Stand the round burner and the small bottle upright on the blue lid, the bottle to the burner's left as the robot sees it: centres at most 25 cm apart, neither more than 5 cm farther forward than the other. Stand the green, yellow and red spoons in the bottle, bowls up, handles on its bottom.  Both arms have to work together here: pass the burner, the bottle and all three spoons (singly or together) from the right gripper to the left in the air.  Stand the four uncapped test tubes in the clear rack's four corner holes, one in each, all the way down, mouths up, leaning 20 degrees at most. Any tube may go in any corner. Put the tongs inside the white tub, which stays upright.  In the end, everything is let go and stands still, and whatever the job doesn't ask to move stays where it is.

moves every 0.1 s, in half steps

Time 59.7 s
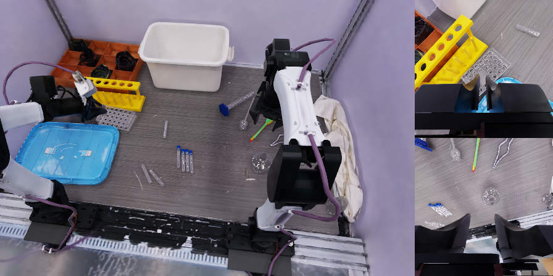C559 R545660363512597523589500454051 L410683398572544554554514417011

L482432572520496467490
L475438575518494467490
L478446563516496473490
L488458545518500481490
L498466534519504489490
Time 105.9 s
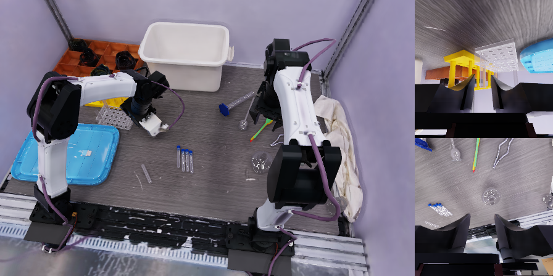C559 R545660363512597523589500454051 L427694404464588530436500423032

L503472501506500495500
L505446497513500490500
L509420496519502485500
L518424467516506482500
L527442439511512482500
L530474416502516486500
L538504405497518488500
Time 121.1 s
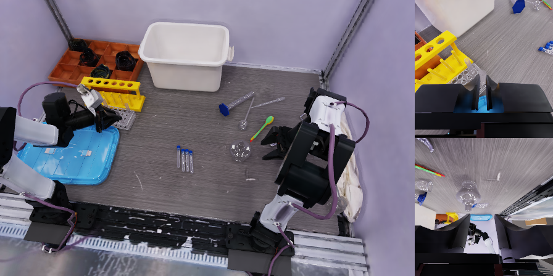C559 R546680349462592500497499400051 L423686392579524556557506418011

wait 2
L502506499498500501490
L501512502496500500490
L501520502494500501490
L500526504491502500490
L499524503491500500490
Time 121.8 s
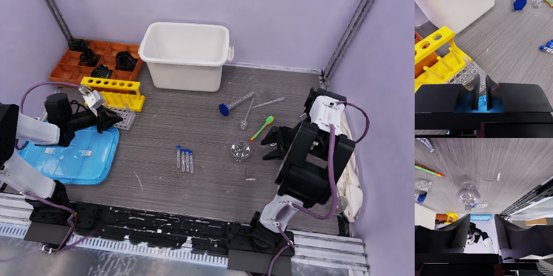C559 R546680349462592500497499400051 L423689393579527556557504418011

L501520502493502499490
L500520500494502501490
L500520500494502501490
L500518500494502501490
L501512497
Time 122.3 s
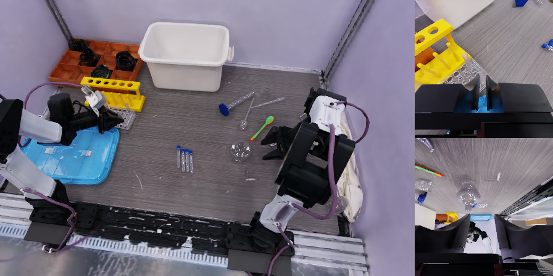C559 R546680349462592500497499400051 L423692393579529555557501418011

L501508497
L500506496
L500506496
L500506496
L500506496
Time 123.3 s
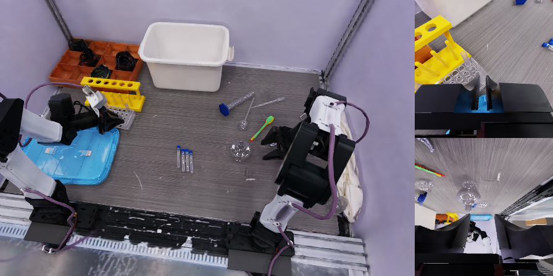C559 R546680349462592501497499400051 L423693393579530554557500418011

hold
hold
L501500497500500500520
L501500497500500500520
L501500497499500498518
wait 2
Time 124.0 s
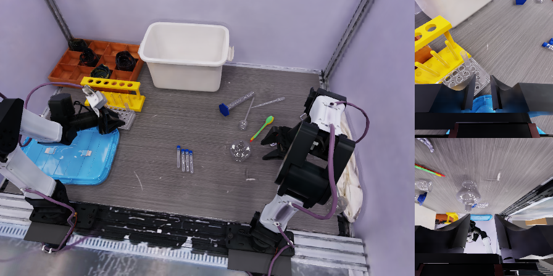C559 R546680349462592501497499400051 L423693393579530554557500417030

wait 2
R489500520500496500500 L500488500504500500500
R478500543500490500500 L499478503508500498500
R467502566500486500500 L499466503513500499500
R455506574498482501500 L500454504517500499500
R454508567497484503500 L498446505520500500500
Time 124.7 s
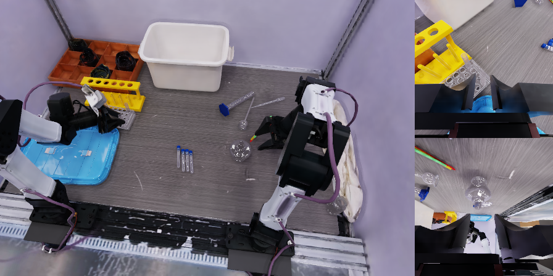C559 R542680359463593499506501400051 L423690393579528554556502417030

R464506552497490503500 L498452505517498499500
R464504521497490503500 L497460503513498500500
R462504498495490504500 L497468503511498499500
R458502486495488504500 L496470502511498499500
R460502485495488504500 L496472502509498500500
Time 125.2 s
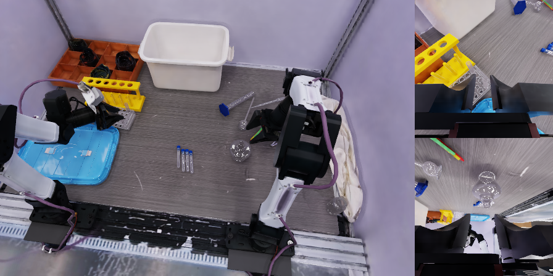C559 R536680364464593496514502401051 L423685394579524556556508417030

R466502483495490504500 L498474501509498500500
R469502481495490503500 L498476501509498500500
R471502480495492503500 L496478502509498500500
R470502478495492503500 L496480502506498499500
R472502478495492503500 L496478502509498500500
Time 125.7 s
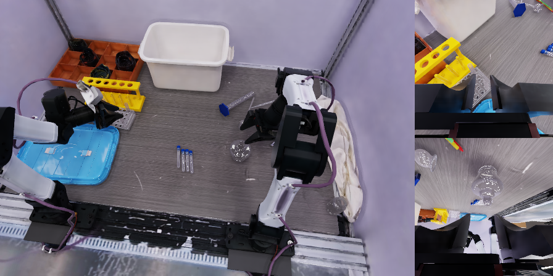C559 R532680364464593494520502402051 L423683394579523557556510418030

R477504478495494503500 L496478502509498500500
R483502477495496503500 L496480502506498499500
R488504479495498503500 L496482502506498499500
R490502478495498503500 L496484502
R490502478495498503500 L496484502
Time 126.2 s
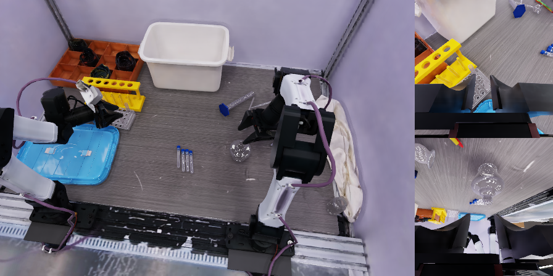C559 R531680363464593493521501402051 L423682394579522557556510418030

R490502478495498503500 L496484502
R492502482 L498486501
R492496488 L498492501
R495494494
R496496495 L497504499
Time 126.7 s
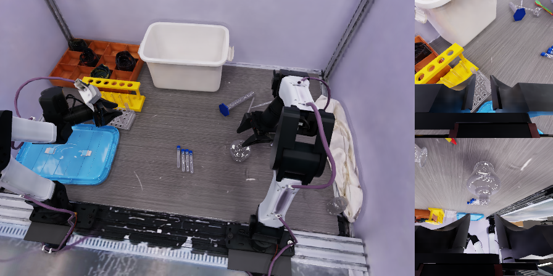C559 R530681361464593492522500402051 L423680395579520557556513418030

R498498496 L499506498
L499506498
hold
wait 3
R500514500
R500524500
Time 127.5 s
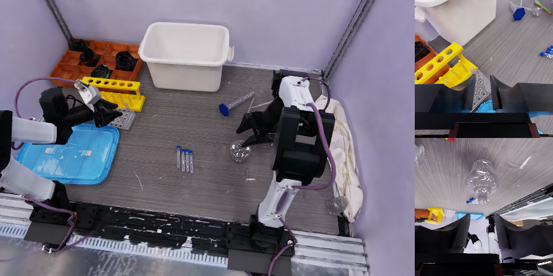C559 R529681360463592490522499402051 L423680394579520557556512418030

R501536502
R503538507
R504538514506500499500
R505534515506500499500
R505530515506500499500
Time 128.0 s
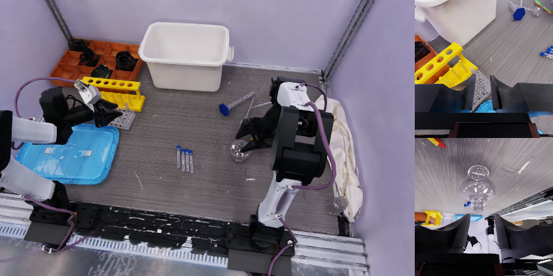C559 R529686359463592490522498402051 L423680394579520557556512418030

R506530517
R505532515
R504532514
R504532514
R505528511
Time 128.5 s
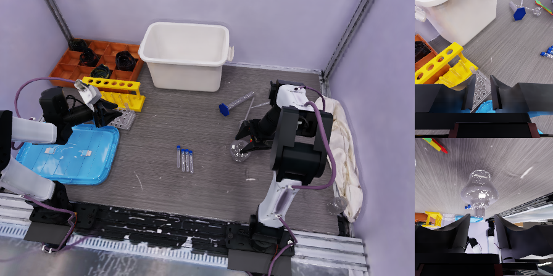C559 R529688359463593492522500402051 L423680394579520558556512418030

R505524511
R505520511
R504518509
R504518509
R503516507
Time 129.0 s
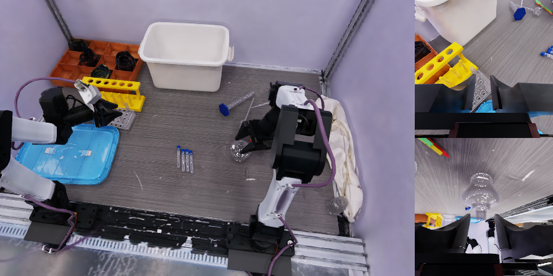C559 R529690360463593491522500402051 L423680394579520558556512418030

R503510505
R502504504
hold
hold
hold
hold
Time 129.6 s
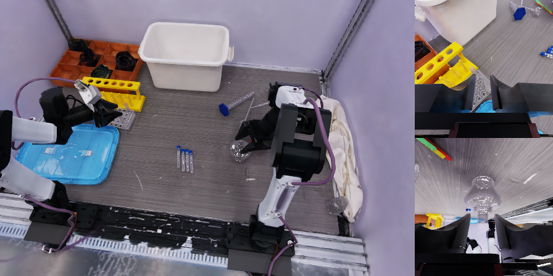C559 R529691361463593492522500403051 L423680394579520558556512418030

R499500498498498501460 L500500500500500500540
R499500498498500501460 L500500500500500500540
R499498498498500501461 L500500500500500500540
R502500499499500498480 L500500500500500500518
R502500499499500498480 L500500500500500500513
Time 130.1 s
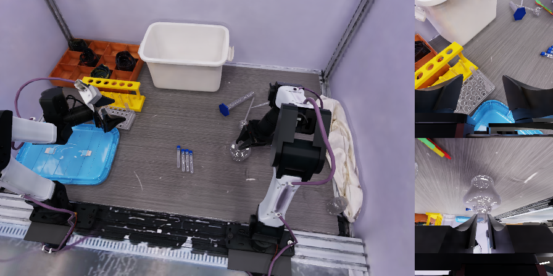C559 R529691361462592492523500403021 L423680394579521558556512418083

R504500498499500498480
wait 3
R503488501505500497490 L517498484496504502500
R502476504510500498490 L531496468492506502500
R498458505518500496490 L548492447488510503500
R494440507524500495490 L563488431485514505500
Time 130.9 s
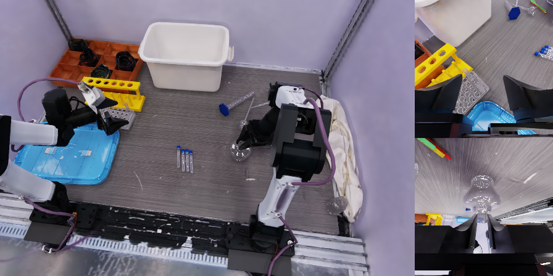C559 R529690361463593493523501403021 L428679390581522554553512416085

R493428508529500496490 L559490433483512506500
R465432505523500498490 L559498431479510507500
R436446499515498500490 L555508428476508509500
R419460496507498501490 L551510428476508509500
R410466495502500504490 L549508429477506508500
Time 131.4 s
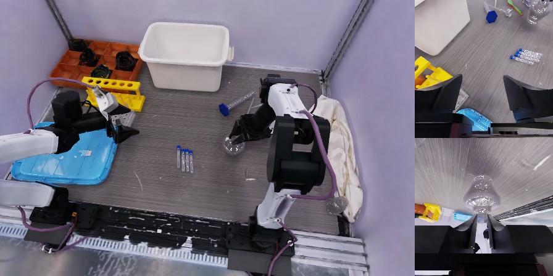C559 R521683361465594499528510404021 L441676378585528544544508410085

R411468497500504504490 L548508432478506510500
R409468498500506504490 L550508431479506512500
R403466500500506504490 L551506433480506514500
R403464505500506504490 L550498435482504513500
R404462511503506505490 L548490443485504511500
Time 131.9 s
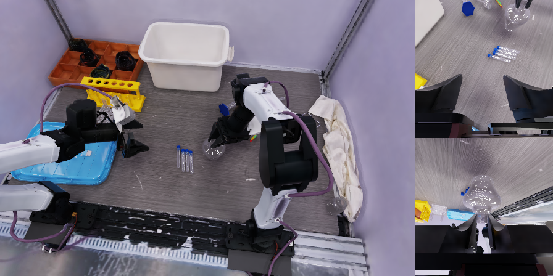C559 R504682357466594493531504405021 L452679363586539533535501406085

R404462516503506505490 L553476447490504511500
R403468514498506505490 L555468453493504510500
R408474511496506506490 L552468456495502509500
R431476512498508505490 L536472473498498505500
R441476510498508505490 L517476490499494503500
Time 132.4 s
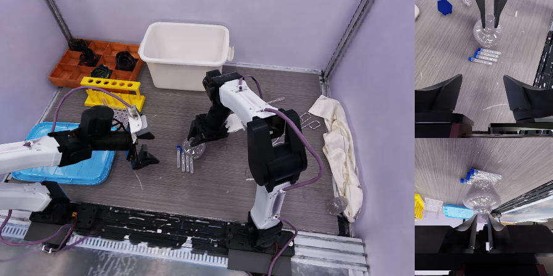C559 R488680357467594490533502406021 L461678352585546525529500404085

R448472511498508505490 L505478506500494500500
R446472512499506507490 L504474509
R450474510501504506490 L508470507
R457476507501504506490 L508470507
R461476507501504506490 L508468507
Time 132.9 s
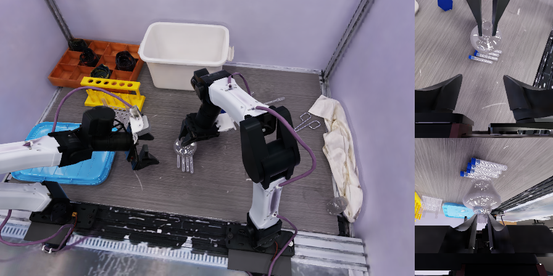C559 R482679357467594488532500405021 L461678352584548527531499405085

R464476508501504506490 L508472507
R464476508501504506490 L503482503
R467476509501504506490 L500492500
R466474507502504508490
R473476508502504508490
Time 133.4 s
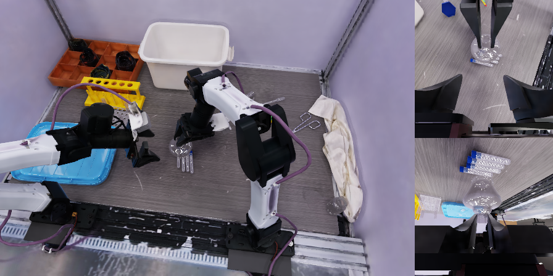C559 R478679357468594487532498405021 L462675353584546527531500405085

R477476508503504507490
R482476508503504507490
R482476508503502507490
R482476508503502507490
R482476508504502509490
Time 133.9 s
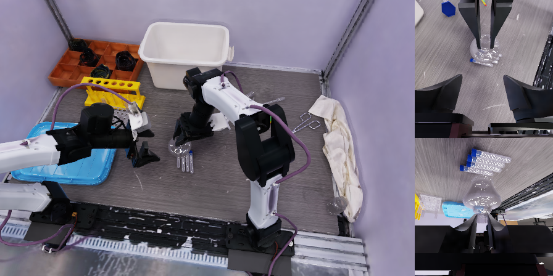C559 R477678357467594488531498405021 L462675353584546527531500405085

R484478508503502507490
R488486503501502506490
R490488502
R494492501
R497496499
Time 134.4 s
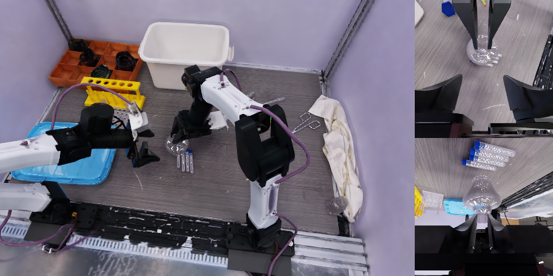C559 R476676358465593488530499405021 L462675353584546527531500405085

hold
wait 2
L512504503
L523510507
L544520515
L560526521
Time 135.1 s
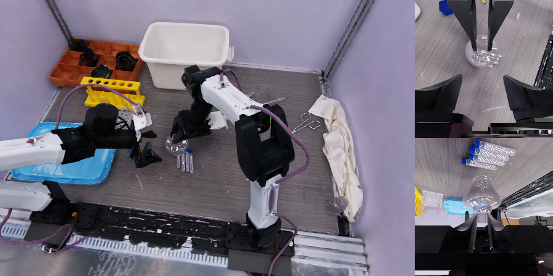C559 R475676357465593488530499405021 L464678354584548526530499405085

L569526526
L565516527506498493500
L553502524507498490500
L545498521507498490500
L541496518505498491500
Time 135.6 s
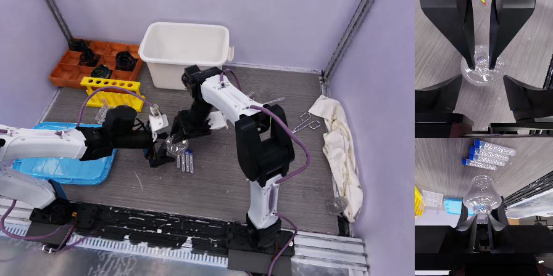C559 R475676358465593488530499405021 L473683357584548526530499405085

L538500516504498494500
L528502509502498495500
L523502507
L523502507
L526506508
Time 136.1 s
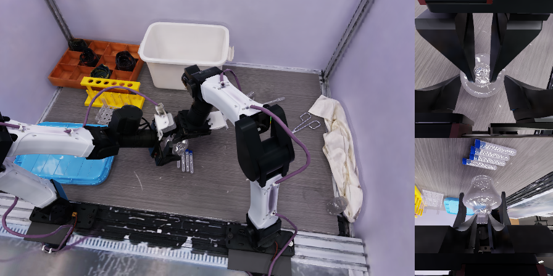C559 R475676358464593488530500405021 L477684358584547527531499405085

L526508508
L526508508
L521504508
L516500506
L512500503
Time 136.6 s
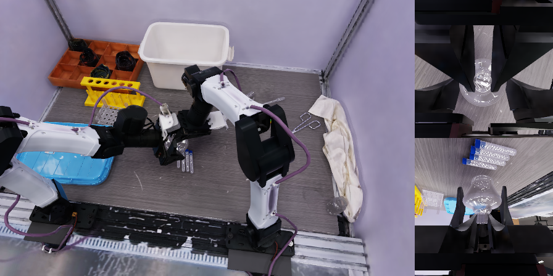C559 R475676358464593488530500405021 L480685359584547527531499405085

L510500502
L510500502
L509502500
L507502501
L504502500
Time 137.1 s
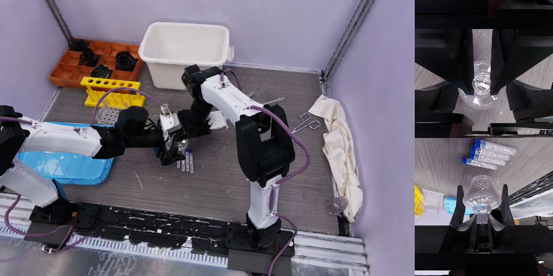C559 R475676358464593489530500405021 L481685359585546527531499405085

hold
hold
hold
hold
hold
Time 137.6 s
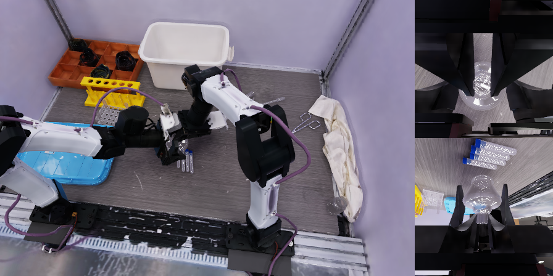C559 R475676358464593489530500405021 L481685360585545527531499405085

L499502498501500502460
L499502498501500502460
L499502498501500502460
L499502498500502500460
L499502498500502500460
